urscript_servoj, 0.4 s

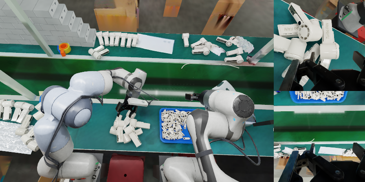R joints -1 -63 -8 -159 -4 127 -7, 355 -339 405, 50 2 -86, -2 100 1, 88. L joints 1 27 -36 -114 6 89 -62, 305 62 129, -68 32 -66, -13 83 54, 88. Camera 11 -21 1114, 45 0 -89, 3 -100 2
servoj([-0.0161, -1.0986, -0.1456, -2.7691, -0.0620, 2.2080, -0.1147]) # right
rq_move(0) # right
servoj([0.0152, 0.4725, -0.6291, -1.9926, 0.0996, 1.5501, -1.0772]) # left
rq_move(0) # left

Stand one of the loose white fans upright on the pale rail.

servoj([-0.0047, 0.5240, -0.6154, -1.9396, 0.1155, 1.5100, -1.1041]) # left
